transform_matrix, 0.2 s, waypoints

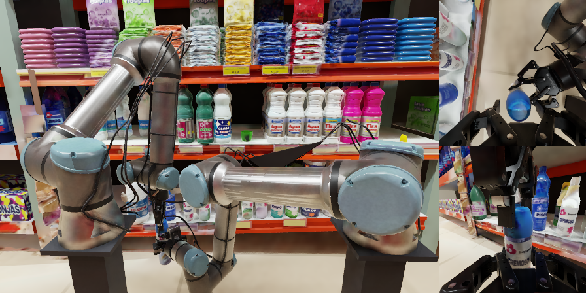R 368 287 225, 77 58 -26, 60 -80 0, 48. L 370 288 296, -1 -2 -100, -99 -13 1, 76. Camera -553 -1 866, 97 5 -25, 4 -100 -2
right matrix: 0.211 0.601 0.771 0.368 0.160 -0.799 0.579 0.287 0.964 0.001 -0.265 0.225; gripper: 0.048
left matrix: 0.129 -0.992 -0.010 0.370 -0.991 -0.129 -0.020 0.288 0.019 0.012 -1.000 0.296; gripper: 0.076

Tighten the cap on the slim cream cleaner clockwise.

right matrix: 0.212 0.600 0.771 0.367 0.162 -0.800 0.578 0.286 0.964 0.002 -0.267 0.223; gripper: 0.007
left matrix: 0.130 -0.992 -0.011 0.369 -0.991 -0.129 -0.022 0.288 0.020 0.014 -1.000 0.365
